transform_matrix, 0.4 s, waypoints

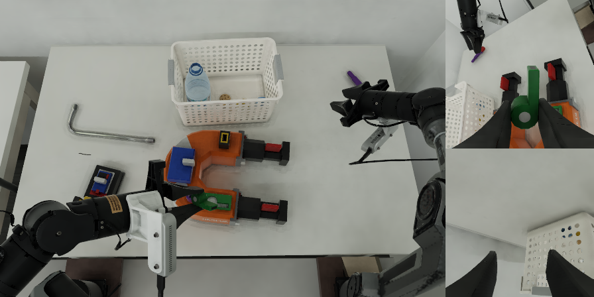R 433 -291 124, 51 47 -72, -69 72 -1, 39. L 152 45 276, 30 -81 -51, -84 4 -55, 21. Camera 2 5 856, 39 -1 -92, -1 -100 1
right matrix: -0.515 -0.689 0.509 0.433 -0.504 0.724 0.470 -0.291 -0.693 -0.015 -0.721 0.124; gripper: 0.039
left matrix: -0.458 -0.837 0.298 0.152 -0.590 0.035 -0.807 0.045 0.665 -0.546 -0.510 0.276; gripper: 0.021

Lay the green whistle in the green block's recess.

right matrix: -0.623 -0.572 0.533 0.474 -0.438 0.820 0.369 -0.355 -0.648 -0.003 -0.762 0.093; gripper: 0.040
left matrix: -0.195 -0.975 0.108 0.185 -0.904 0.135 -0.406 0.028 0.381 -0.177 -0.907 0.185; gripper: 0.007
